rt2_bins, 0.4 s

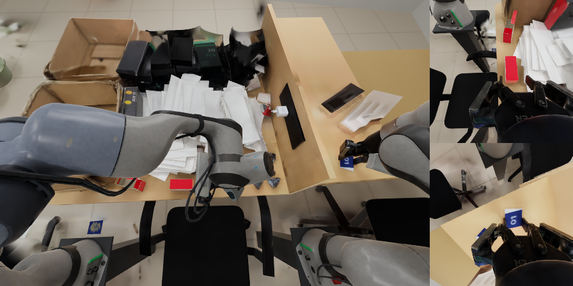R 293 -509 230, 0 0 -100, 36 93 0, 46. L 258 37 91, 2 65 -76, 100 -4 0, 66. Camera 124 -26 793, 40 -4 -92, -4 -100 3

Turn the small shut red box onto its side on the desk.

0 128 128 164 128 129 128 239 128 128 128 128 128 128 64
